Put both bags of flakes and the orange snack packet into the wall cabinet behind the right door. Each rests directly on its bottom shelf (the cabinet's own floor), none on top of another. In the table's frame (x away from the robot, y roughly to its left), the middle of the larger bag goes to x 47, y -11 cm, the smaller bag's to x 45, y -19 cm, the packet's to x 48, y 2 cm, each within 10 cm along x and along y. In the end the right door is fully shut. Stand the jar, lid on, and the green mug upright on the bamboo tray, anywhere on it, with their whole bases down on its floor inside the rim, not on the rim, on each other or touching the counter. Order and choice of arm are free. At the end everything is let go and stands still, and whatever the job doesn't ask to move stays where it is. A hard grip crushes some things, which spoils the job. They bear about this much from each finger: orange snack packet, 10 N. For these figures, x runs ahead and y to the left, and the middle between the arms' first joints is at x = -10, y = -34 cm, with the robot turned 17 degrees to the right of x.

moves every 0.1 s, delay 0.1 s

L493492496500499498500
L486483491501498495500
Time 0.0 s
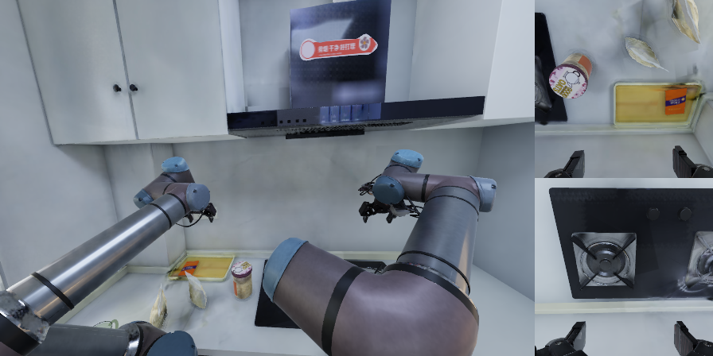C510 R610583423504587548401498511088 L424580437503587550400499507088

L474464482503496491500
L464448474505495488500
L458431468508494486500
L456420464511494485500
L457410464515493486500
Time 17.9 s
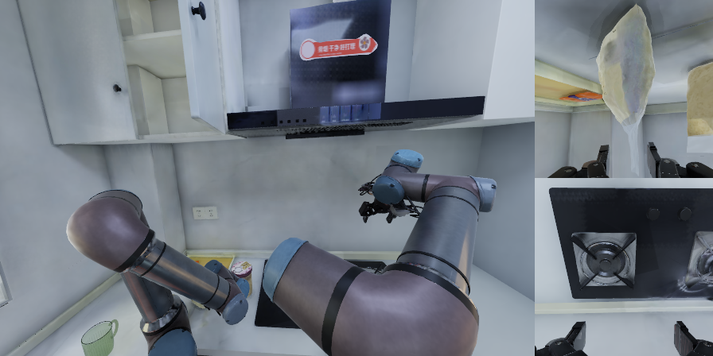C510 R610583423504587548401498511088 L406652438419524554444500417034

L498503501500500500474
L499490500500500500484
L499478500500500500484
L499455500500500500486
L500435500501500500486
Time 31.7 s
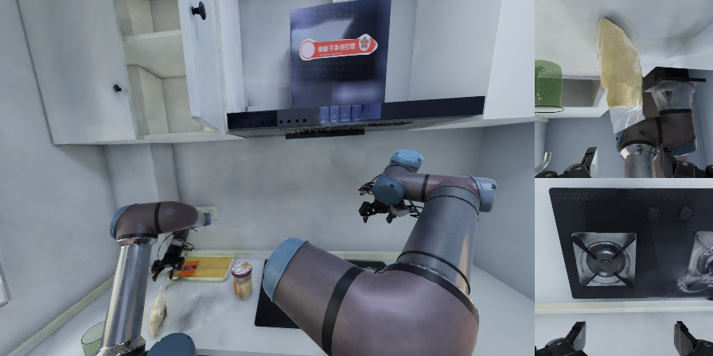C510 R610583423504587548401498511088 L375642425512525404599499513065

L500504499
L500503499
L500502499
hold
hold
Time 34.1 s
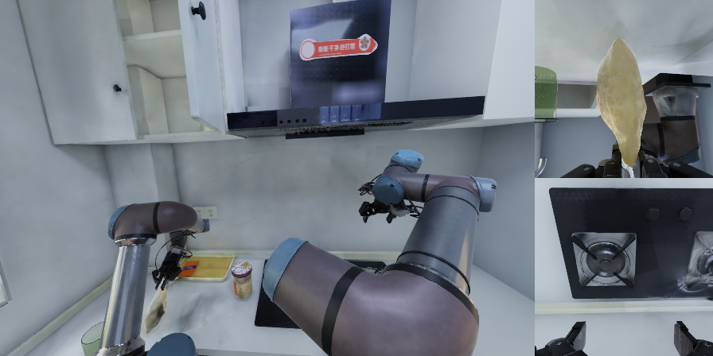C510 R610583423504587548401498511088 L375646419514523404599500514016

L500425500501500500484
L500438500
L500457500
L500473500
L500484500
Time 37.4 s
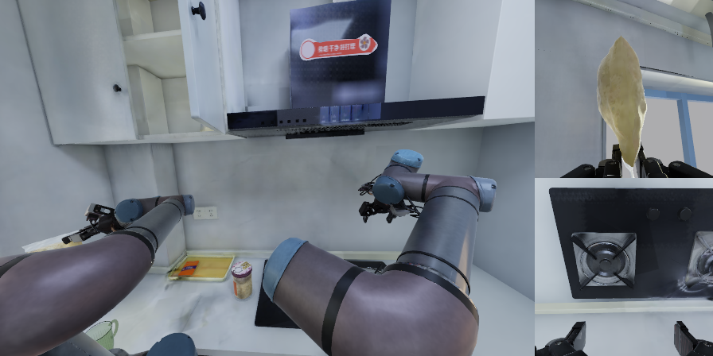C510 R610583423504587548401498511088 L319571395407526474527500404016

L504462503500527501490
L509456505500533501490
L520444509500542502490
L530433514500551502490
L547423518500559503490
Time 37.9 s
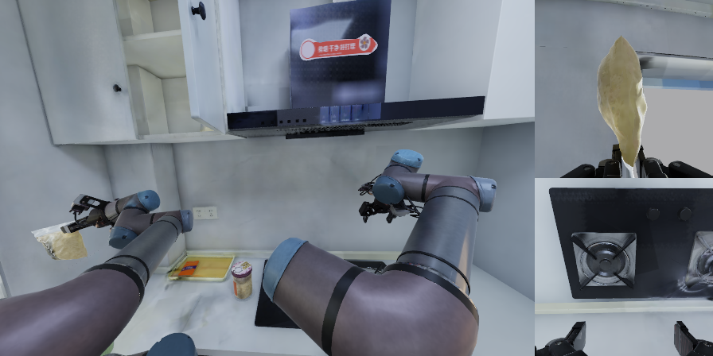C510 R610583423504587548401498511088 L320561396404527500501500400016

L561414521501565504490
L577410521501566505490
L587410519502564505490
L595417518500561504490
L599424517498558502490
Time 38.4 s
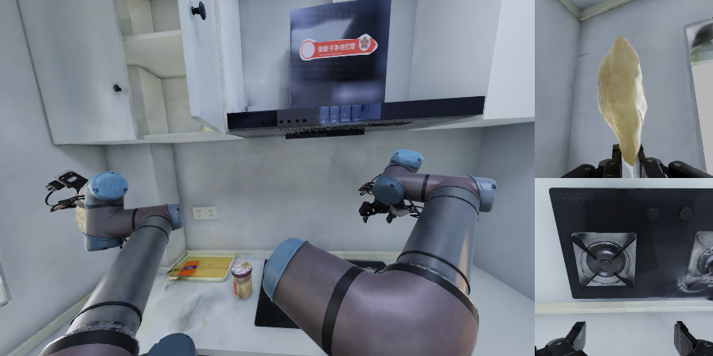C510 R610583423504587548401498511088 L337539402422527556442501419016

L600427514497555501490
L600428511497551500490
L595424506498546499490
L590420501500542499490
L582414496502537499490
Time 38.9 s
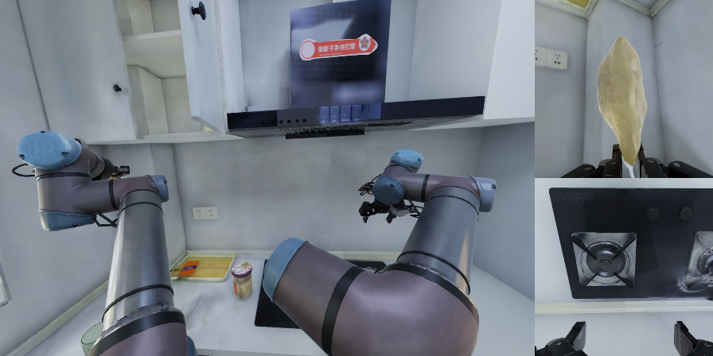C510 R610583423504587548401498511088 L366516406463528589407499462016

L575409492503533499490
L564403490504527500490
L555398489504523500490
L540393491503516500490
L528390493502511500490
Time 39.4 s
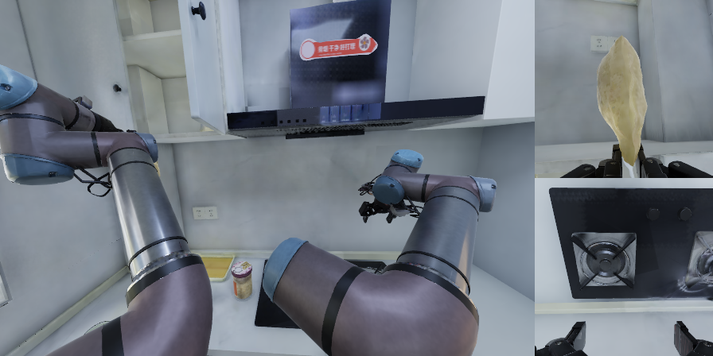C510 R610583423504587548401498511088 L387489404494526596400500494016

L517388497501507500490
L509387501501504500490
L509402522500506500490
L511416543500509500490
L520444565500513499490
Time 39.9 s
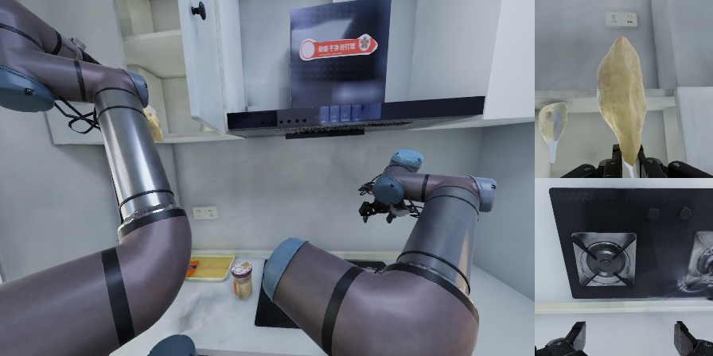C510 R610583423504587548401498511088 L393455404502524597400499502016

L529466581500516499490
L534484592500518499490
L537496598500519499490
L537502601500520500490
L537506603500520500490
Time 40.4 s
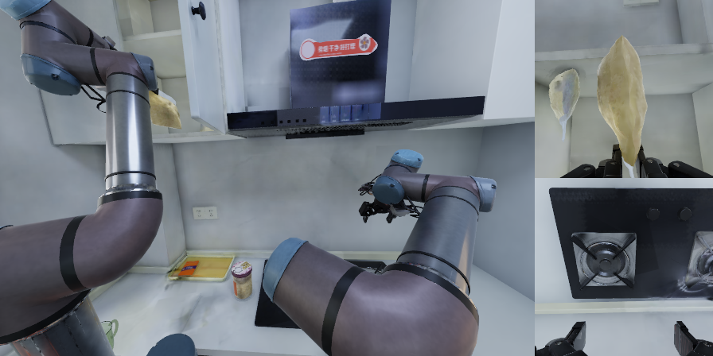C510 R610583423504587548401498511088 L401444427518524595402500519016

L537508603500520500490
L537509603500520500490
L533511592500518500490
L529513582500516500490
L521515558500511500490
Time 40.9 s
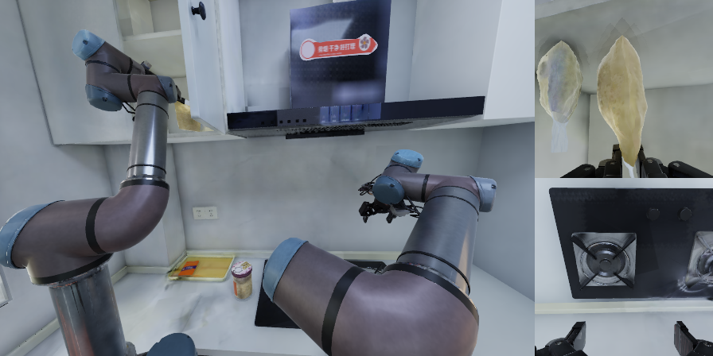C510 R610583423504587548401498511088 L411446457537524590407500538016

L514516539500507500490
L508513522500504500533
L504510513500502500533
L502507508500501500533
L502504504500501500533
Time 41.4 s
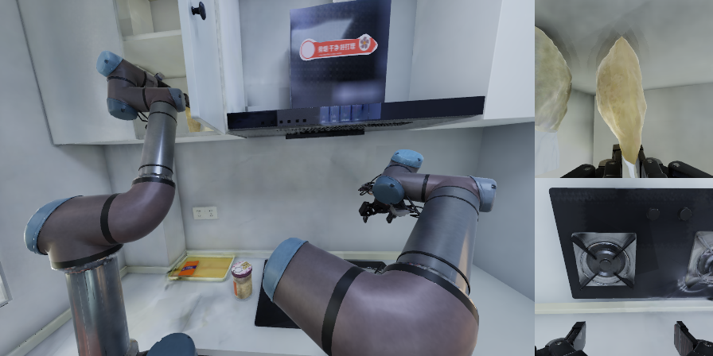C510 R610583423504587548401498511088 L415450468543524587411500545022

L501502502500501500521
L501501501500501500507
hold
hold
hold
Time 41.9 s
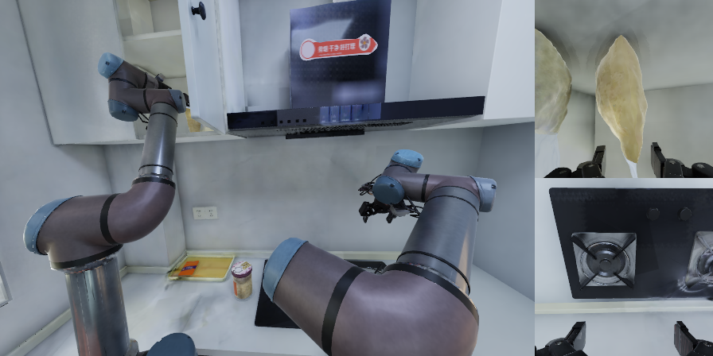C510 R610583423504587548401498511088 L416451469544524586411500546049

hold
hold
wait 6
L495498489
L489497478
L479494455500498500500
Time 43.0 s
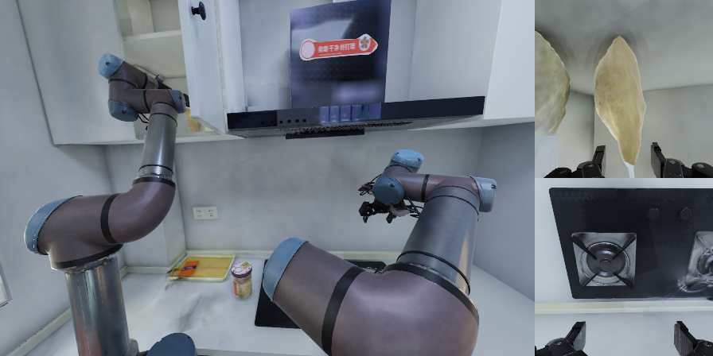C510 R610583423504587548401498511088 L415451469544524586411500545049

L471493436500496500500
L467496419500489500500
L465500406500484500500
L466508399500478500500
L466516396500474500500
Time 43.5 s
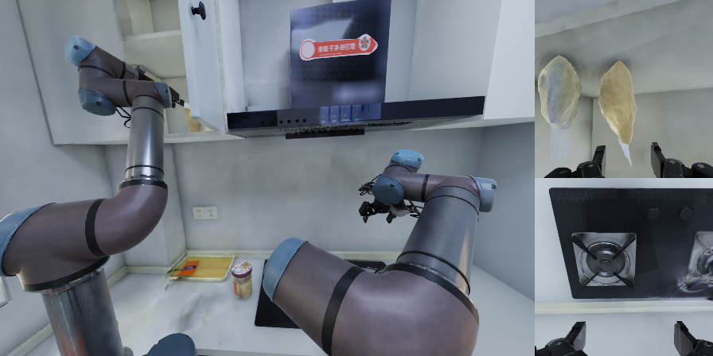C510 R610583423504587548401498511088 L407449450537524590408500539049

L471537406500475500500
L476557416500478500500
L483578439500484500500
L488594457500489500500
L486603482499493500500
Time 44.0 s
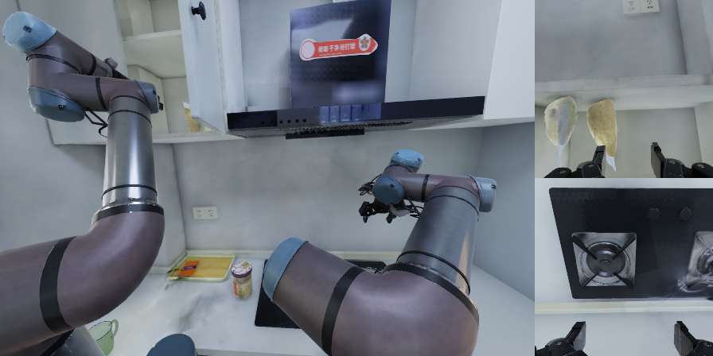C510 R610583423504587548401498511088 L398461423516524596401500516049

L482607501498496500500
L474605519497497499500
L468602532497498499500
L462597542496498499500
L458593549495498499500
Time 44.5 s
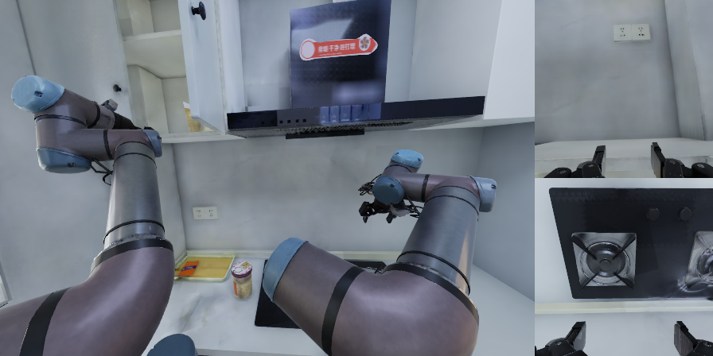C510 R610583423504587548401498511088 L392492424511526596401501511049

L455590553495498499500
L453589556494497499500
L454589556494497499500
L455591555493497499500
L458593554493497499500
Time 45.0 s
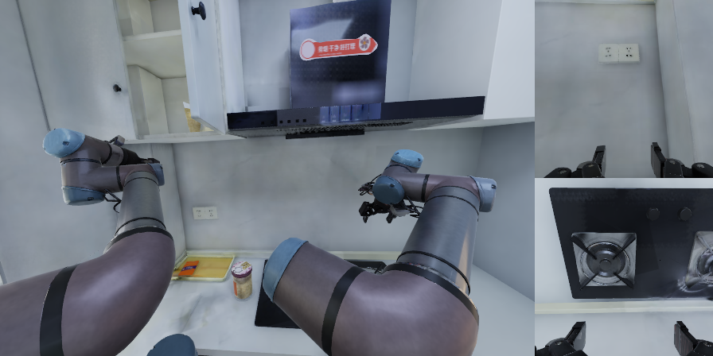C510 R610583423504587548401498511088 L378518440509531595400502508049

L460594554493497499500
L465597553493498499500
L469598552493498499500
L473600550493498499507
L477602549493498499507
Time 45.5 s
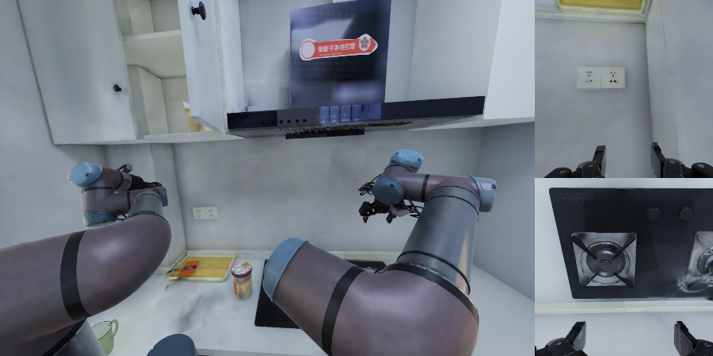C510 R610583423504587548401498511088 L366546456506538592400504505049

L482604548492497499511
L486605546492497499511
L492606544492497499510
L496607542492498500509
L501608540492498500529
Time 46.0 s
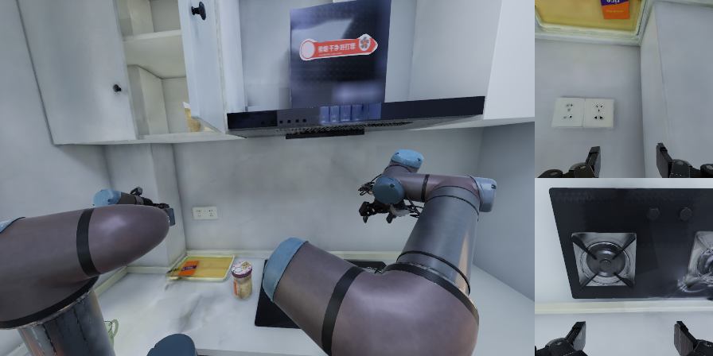C510 R610583423504587548401498511088 L361577471504545589400505502059

L505609538492498501528
L509610535492498501524
L513611532492497501523
L515611529492497502508
L517612526492497502500
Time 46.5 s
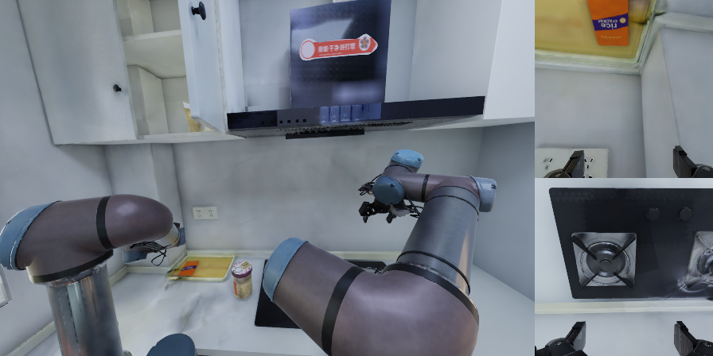C510 R610583423504587548401498511088 L362609482501552585400504499088

L519612524492498502500
L520612522493498502500
L520612522494498502500
L519611522494498502500
L516606524495499502500
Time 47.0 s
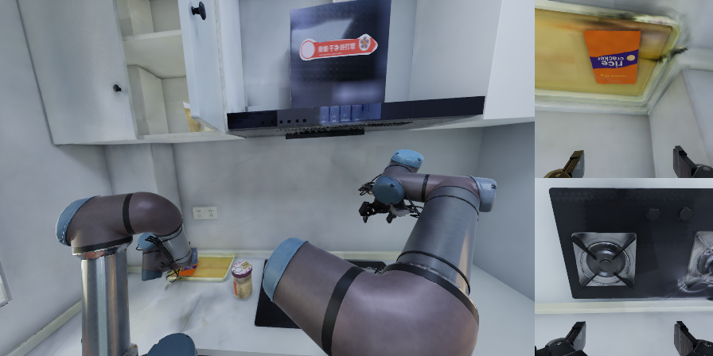C510 R610583423504587548401498511088 L367642490498559581400502496088

L512600526496499502500
L509582523
L506564521
L504542514
L502526509
